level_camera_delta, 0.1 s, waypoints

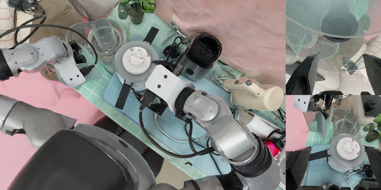R 8 447 123, -63 57 52, 54 -15 83, 74. L -222 579 229, -15 95 29, -89 0 -46, 58. Camera 765, 0 98 19, 100 0 0

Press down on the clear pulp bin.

R500500499501499499500 L504464493498501499499
